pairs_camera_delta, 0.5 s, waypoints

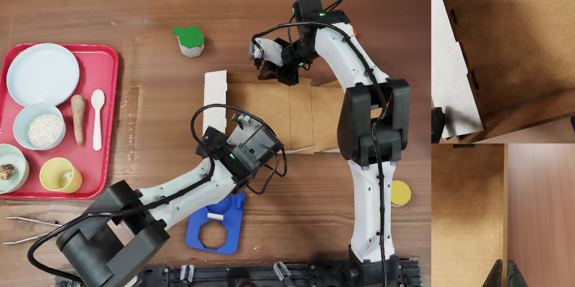R 119 -170 951, -56 26 78, 3 -94 33, 2. L 29 5 877, -6 -27 96, 89 43 17, 94. Camera 905, -1 -29 -96

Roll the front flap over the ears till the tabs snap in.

R: grip=-2 | L: position x=+18 y=-2 z=+8 rotation rx=-3.9 ry=+8.4 rz=-3.0 grip=+1
